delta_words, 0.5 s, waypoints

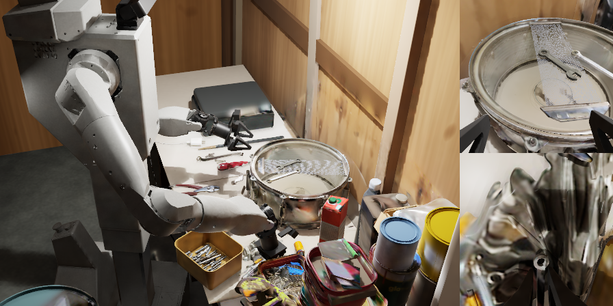R 155 1353 1306, 25 97 -5, 50 -17 -85, 13. L 76 1157 1772, 93 36 -13, -13 -2 -99, 89. Camera 1383, 0 56 83, 100 0 0

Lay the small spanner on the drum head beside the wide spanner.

R right 19 up 110 away 85 tipaway 1 cw 1 close 13 L right 1 up 1 near 2
